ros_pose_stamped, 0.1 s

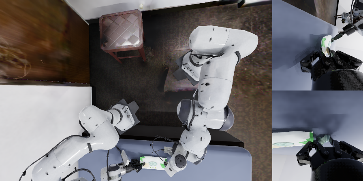R -618 255 12, -51 38 -77, -60 -80 0, 53. L -471 443 34, -51 -68 -53, -32 -42 85, 27. Camera 3 3 945, 7 14 -99, -57 -80 -16
right_pose: {position: {x: -0.6179, y: 0.2547, z: 0.0123}, orientation: {x: -0.893, y: 0.298, z: 0.319, w: 0.106}}
right_gripper: {position: 0.0528}
left_pose: {position: {x: -0.4706, y: 0.4435, z: 0.0339}, orientation: {x: 0.830, y: -0.278, z: -0.152, w: 0.459}}
left_gripper: {position: 0.0267}

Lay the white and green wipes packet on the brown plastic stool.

right_pose: {position: {x: -0.6170, y: 0.2543, z: 0.0094}, orientation: {x: -0.894, y: 0.299, z: 0.317, w: 0.105}}
right_gripper: {position: 0.0134}
left_pose: {position: {x: -0.4723, y: 0.4419, z: 0.0345}, orientation: {x: 0.829, y: -0.278, z: -0.152, w: 0.460}}
left_gripper: {position: 0.0000}
